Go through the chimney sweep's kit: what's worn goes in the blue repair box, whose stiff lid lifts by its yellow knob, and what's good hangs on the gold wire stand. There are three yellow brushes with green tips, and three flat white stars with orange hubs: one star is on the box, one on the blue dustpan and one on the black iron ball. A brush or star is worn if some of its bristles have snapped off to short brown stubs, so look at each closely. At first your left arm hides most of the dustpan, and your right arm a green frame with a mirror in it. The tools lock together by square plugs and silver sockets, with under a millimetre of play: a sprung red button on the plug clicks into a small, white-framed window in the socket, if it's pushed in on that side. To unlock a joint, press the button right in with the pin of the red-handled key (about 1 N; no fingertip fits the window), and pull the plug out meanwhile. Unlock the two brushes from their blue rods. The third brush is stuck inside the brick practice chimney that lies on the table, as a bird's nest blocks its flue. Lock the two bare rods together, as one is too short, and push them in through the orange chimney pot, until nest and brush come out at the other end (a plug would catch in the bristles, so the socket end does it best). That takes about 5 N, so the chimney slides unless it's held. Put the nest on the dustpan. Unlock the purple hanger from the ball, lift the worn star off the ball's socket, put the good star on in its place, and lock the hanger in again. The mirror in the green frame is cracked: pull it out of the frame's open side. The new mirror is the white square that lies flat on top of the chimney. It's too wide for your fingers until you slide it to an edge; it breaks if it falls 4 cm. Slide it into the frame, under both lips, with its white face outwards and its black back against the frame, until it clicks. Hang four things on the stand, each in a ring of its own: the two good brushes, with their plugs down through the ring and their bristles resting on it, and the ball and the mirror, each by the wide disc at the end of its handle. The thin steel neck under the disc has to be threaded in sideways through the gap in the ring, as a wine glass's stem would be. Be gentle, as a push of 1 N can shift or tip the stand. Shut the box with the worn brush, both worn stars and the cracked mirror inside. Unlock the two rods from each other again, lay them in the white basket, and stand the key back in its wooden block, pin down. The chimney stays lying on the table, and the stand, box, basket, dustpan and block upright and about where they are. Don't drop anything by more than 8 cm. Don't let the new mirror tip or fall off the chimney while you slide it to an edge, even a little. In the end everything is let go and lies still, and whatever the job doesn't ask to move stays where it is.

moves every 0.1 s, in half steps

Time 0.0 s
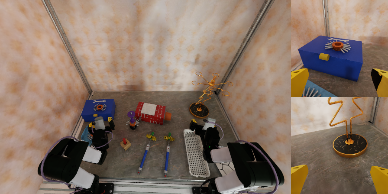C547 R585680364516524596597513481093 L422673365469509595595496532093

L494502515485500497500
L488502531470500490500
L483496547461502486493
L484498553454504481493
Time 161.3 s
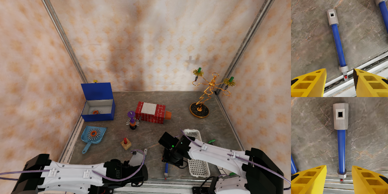C547 R526692307484599504596516477037 L484689297529587540589491456040

L525504496492474470500
L521506505495480479500
L518514506498486486500
L512520507498488493500
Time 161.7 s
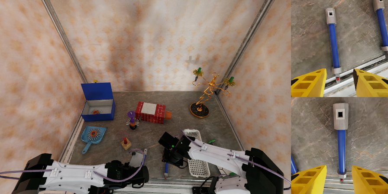C547 R526692307484599504596516477037 L486690297531586540592484464040

L511522508499490494500
L510520507501490496500
L511520508501490496500
L509516509501492496500
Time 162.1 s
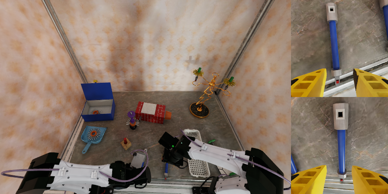C547 R526692307484599504596516477037 L487693297527587540593486467040

L509508509500492493500
L507500508501494491500
L507500508501494491500
L507500508501496491500
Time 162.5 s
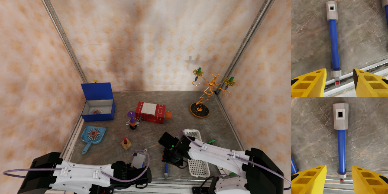C547 R526692307484599504596516477037 L487693297527587540594486468040

L507500508501496491500
L504502505502496494500
L502500504
hold
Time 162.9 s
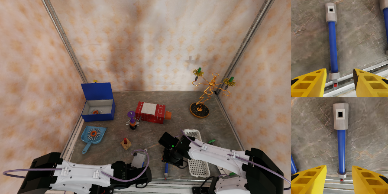C547 R526692307484599504596516477037 L488694298529587541594483469040

hold
hold
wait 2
R497520500495496494500
R496536499489494487500
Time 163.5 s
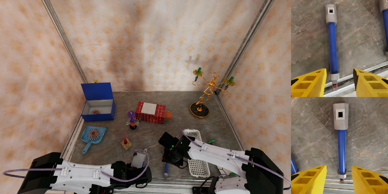C547 R525692307485599504596515476037 L488694298529586541594483469040

R494546501487492483500
R497548498487492483500
R497530498493492490500
R497524498494494491500
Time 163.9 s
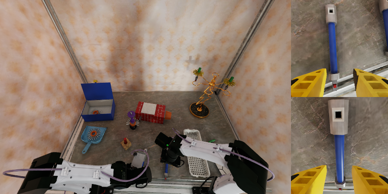C547 R525698307492600498597508477037 L488694298529586541594483469040

R497524498496494492500
R499528494493494490500
R502530494493494490500
R502528494493494490500
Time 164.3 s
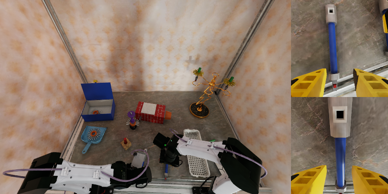C547 R525701307495600496597504478037 L488694298529586541594483469040

R502528494493494490500
R502524494493496492500
R502518494495496494500
R502514494496496495500
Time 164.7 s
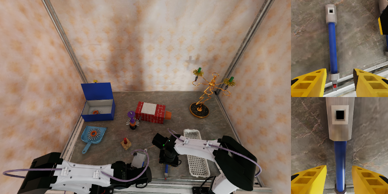C547 R524702307497600494598502478037 L488693298529586541594483469040

R502512494496496495500
R504512495496496495500
R505512494496496495500
R505510494497496498500
R504506495
